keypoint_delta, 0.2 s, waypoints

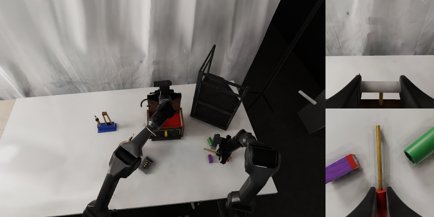R 290 1042 418, -30 95 6, 36 6 93, 13. L -5 807 664, -5 50 87, 100 -1 6, 46. Camera 1057, -1 82 57, 100 1 0

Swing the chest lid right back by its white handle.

R500500500505501512496499488 L497502510494500499503500499
